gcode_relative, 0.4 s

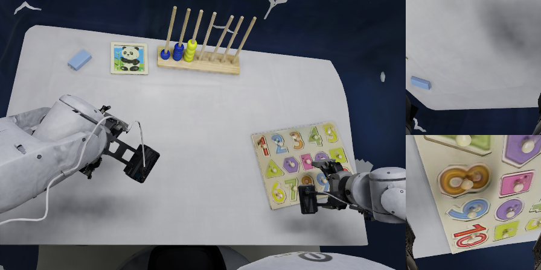R 296 -311 61, 29 4 -96, 95 13 30, 118. L 374 255 147, 22 -14 -96, -82 51 -26, 120. Camera 147 196 850, 34 -22 -92, -7 -98 21

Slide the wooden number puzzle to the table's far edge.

T1 G91 G1 X-0.2 Y2.3 Z-3.0 A0.0 B0.0 C0.0 S117.2
T2 G91 G1 X0.4 Y11.3 Z1.8 A-0.1 B0.2 C1.0 S120.2
